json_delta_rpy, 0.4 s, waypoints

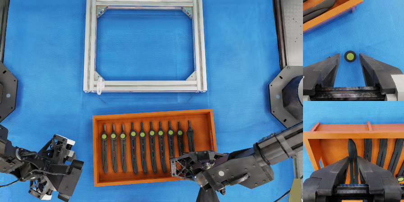R -177 -134 37, 11 0 -99, -8 100 -1, 12. L -203 203 24, -13 -35 -93, -94 35 0, 30. Camera -162 16 787, 19 -4 -98, 1 -100 4

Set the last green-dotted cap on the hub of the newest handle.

{"right": {"position": {"x": 0.2, "y": -1.3, "z": -13.3}, "rotation": {"roll": -0.3, "pitch": -0.2, "yaw": 0.0}, "grip": 0.07}, "left": {"position": {"x": -0.3, "y": -0.1, "z": -7.6}, "rotation": {"roll": -0.1, "pitch": -0.2, "yaw": 0.6}, "grip": 0.48}}
